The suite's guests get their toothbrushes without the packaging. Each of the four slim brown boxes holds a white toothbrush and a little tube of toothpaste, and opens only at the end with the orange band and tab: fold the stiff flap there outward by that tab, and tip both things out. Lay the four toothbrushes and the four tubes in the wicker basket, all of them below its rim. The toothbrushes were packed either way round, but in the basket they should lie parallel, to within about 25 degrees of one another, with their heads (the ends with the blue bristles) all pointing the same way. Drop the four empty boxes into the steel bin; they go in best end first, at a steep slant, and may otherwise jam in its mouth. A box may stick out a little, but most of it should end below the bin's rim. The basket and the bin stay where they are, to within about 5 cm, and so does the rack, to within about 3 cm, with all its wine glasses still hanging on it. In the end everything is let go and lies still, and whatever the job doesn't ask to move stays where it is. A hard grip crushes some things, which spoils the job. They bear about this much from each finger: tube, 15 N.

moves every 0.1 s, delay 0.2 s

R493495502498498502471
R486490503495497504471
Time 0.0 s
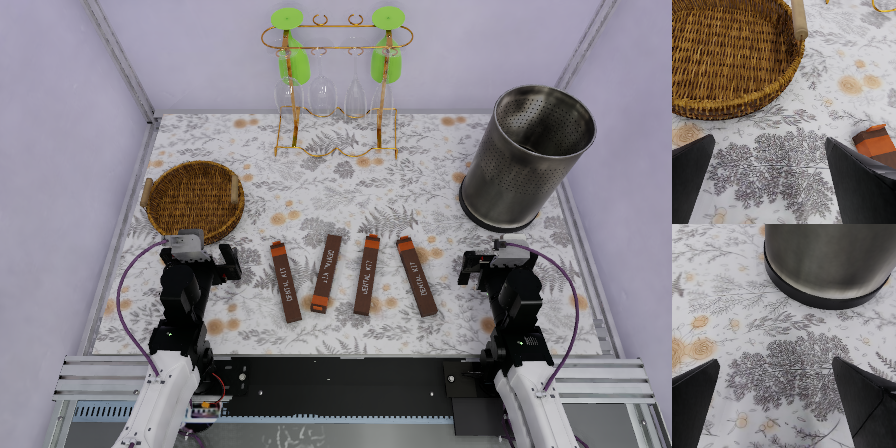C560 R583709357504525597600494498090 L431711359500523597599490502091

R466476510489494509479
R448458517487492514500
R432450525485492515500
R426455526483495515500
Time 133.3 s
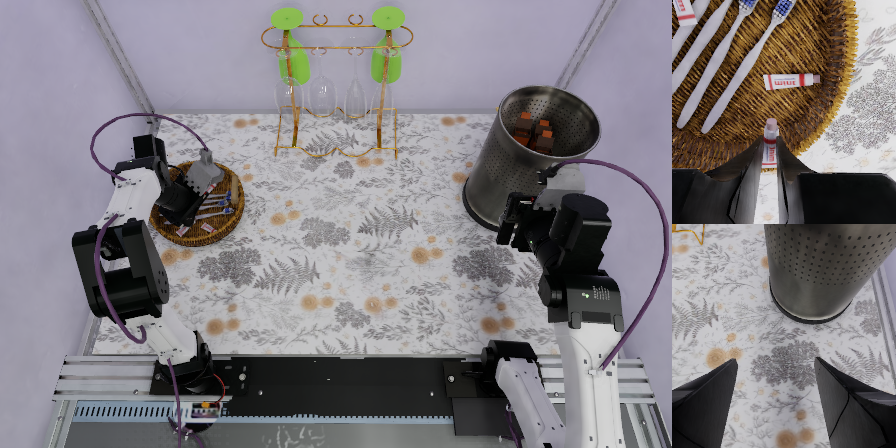C560 R585665355505544590600500495061 L409716380520593530577504436010

L497516506497495498500
L498505506500496499500
L499500505502497500511
L499499505502497500511
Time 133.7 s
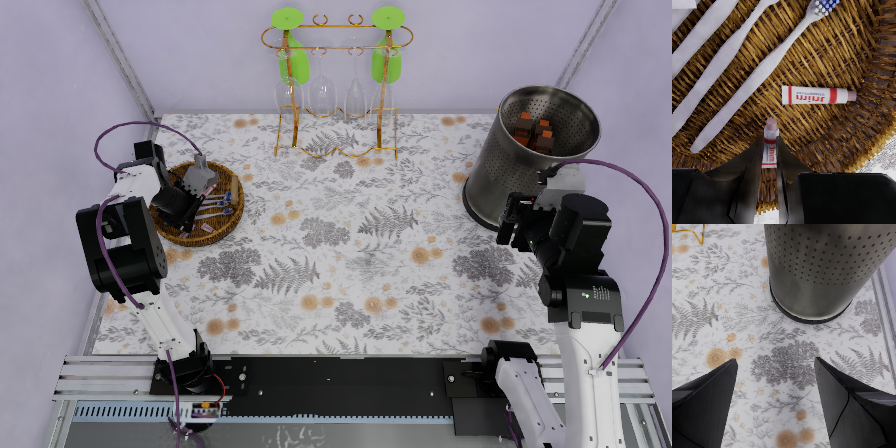C560 R585665355505544590600500495061 L408725380521595524580497440010

L499499504502497500509
L500499505502498500500
L500499505
L500499504
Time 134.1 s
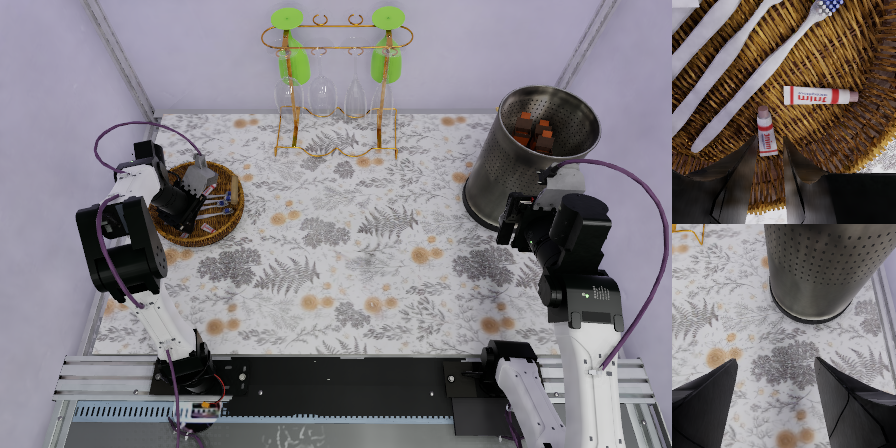C560 R585665355505544590600500495061 L408724381521595524580498441020

L500492501
L501485499
L504463496506491501500
L506443493510483503500
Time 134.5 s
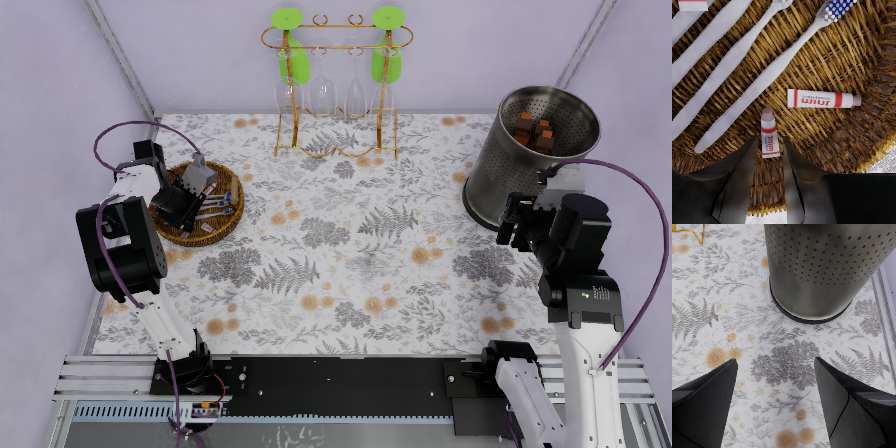C560 R585665355505544590600500495061 L408724382520595525581498442020

L510432492521467502540
L515432492530456500540
L517448492535451493540
L516459501539450488532
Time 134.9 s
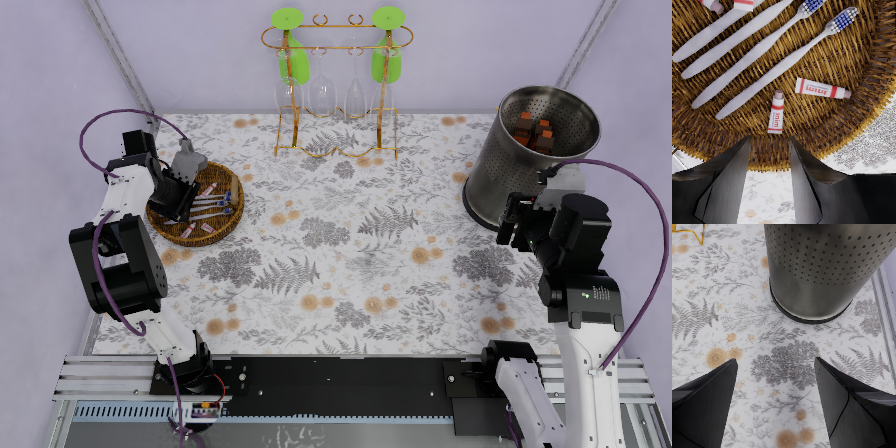C560 R585665355505544590600500495061 L408707380508589545593510464059

L509470509535459487528
L505476514529468488514
L501482515520480492500
L500489512513489495500
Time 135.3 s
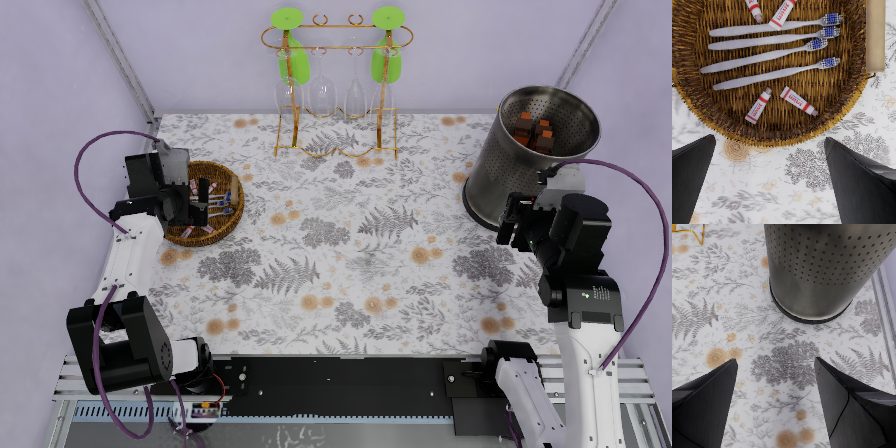C560 R585665355505544590600500495061 L414699376494573568600506502090

L500494508508495498500
L501496505505498500500
L501497503504499501500
L501497502503500501500
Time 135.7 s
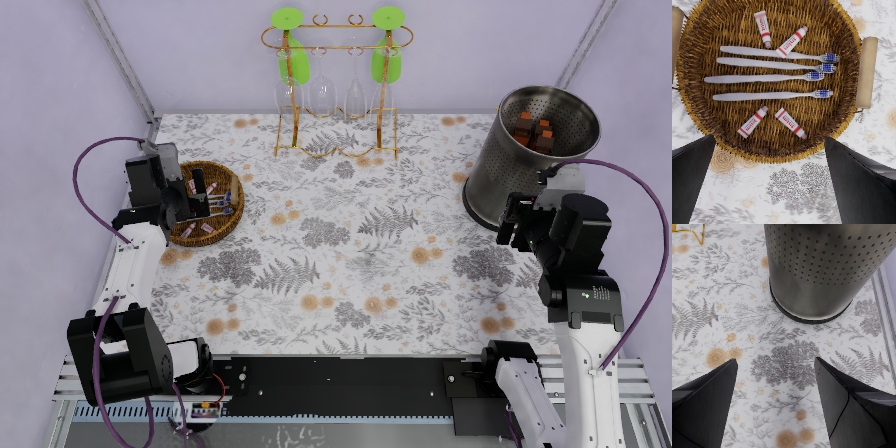C560 R585665355505544590600500495061 L414697379489566574599499516090

L502498501503500501500
L502497501
L502498501
hold
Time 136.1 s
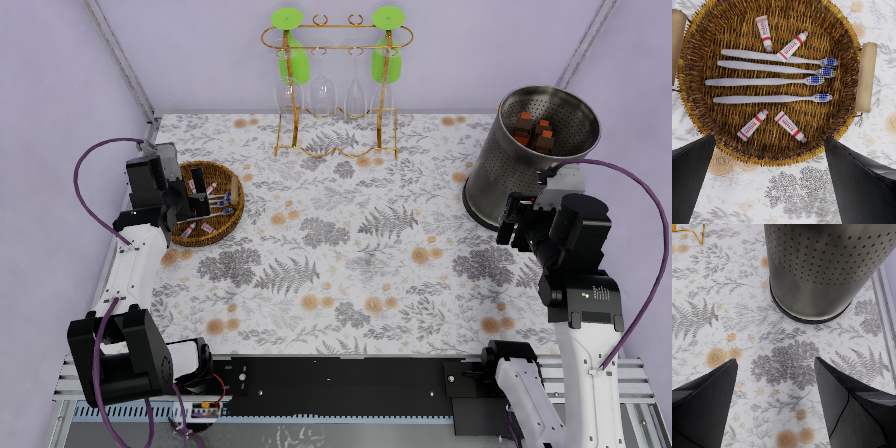C560 R585665355505544590600500495061 L414696380488564576599499517090

hold
hold
hold
hold
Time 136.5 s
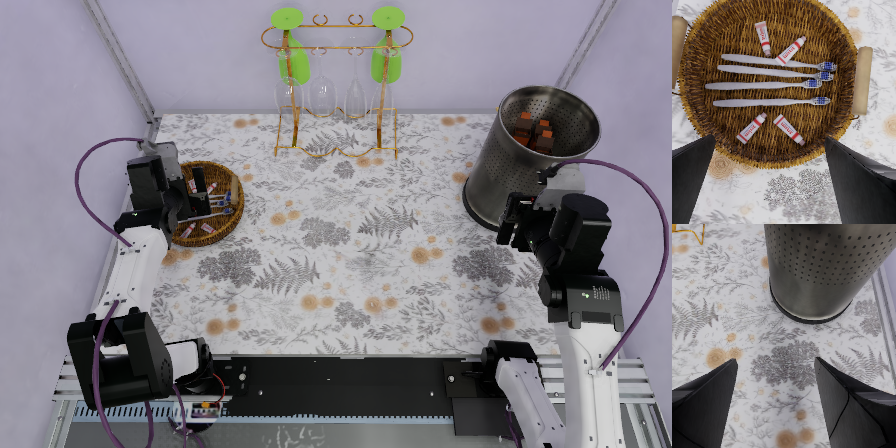C560 R585665355505544590600500495061 L414696380487563577599499517090

hold
hold
hold
hold
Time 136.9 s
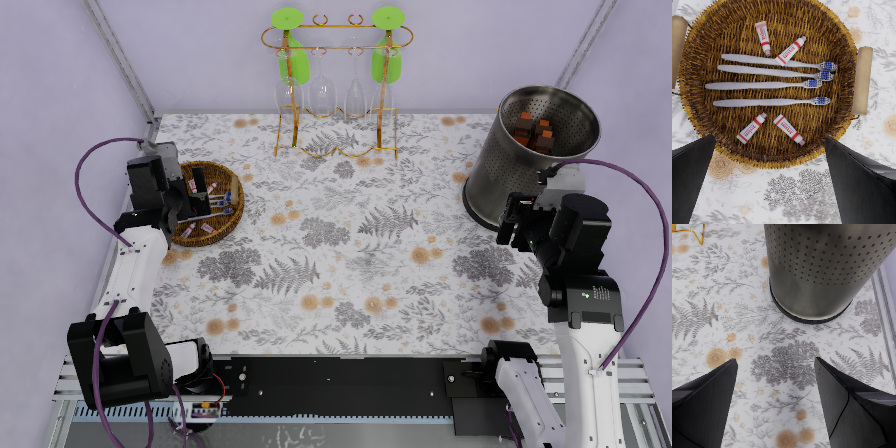C560 R585665355505544590600500495061 L414696380487563577599499517090

hold
hold
hold
hold
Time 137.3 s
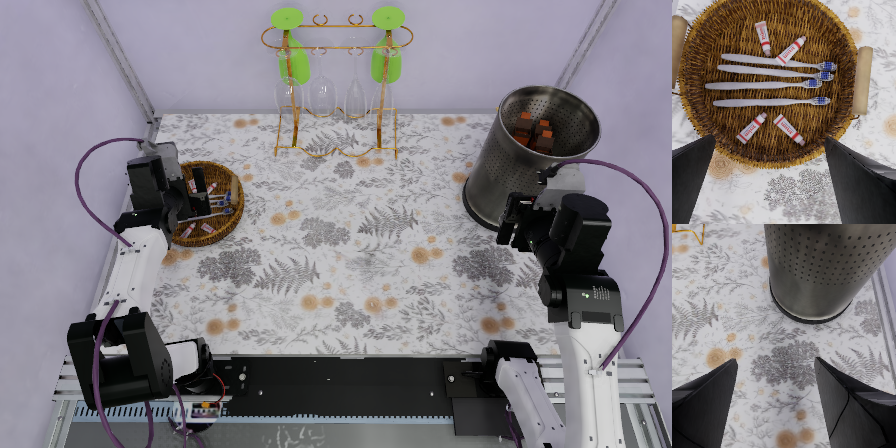C560 R585665355505544590600500495061 L414696380487563577599499517090

hold
hold
hold
hold
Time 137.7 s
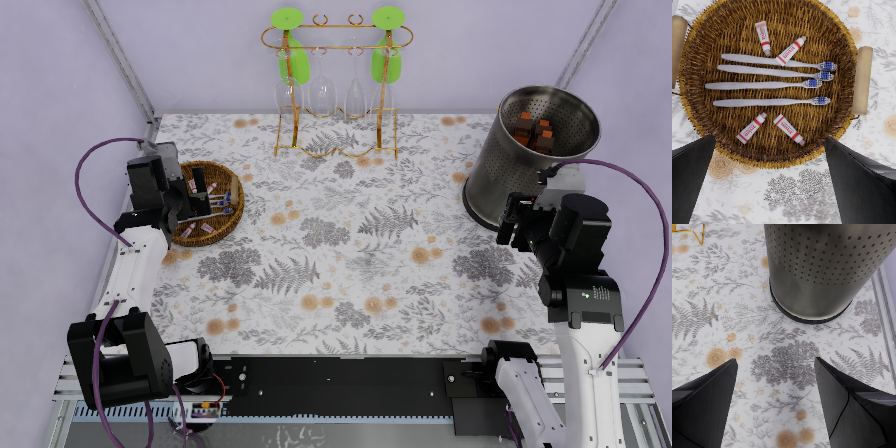C560 R585665355505544590600500495061 L414696380487563577599499517090

done
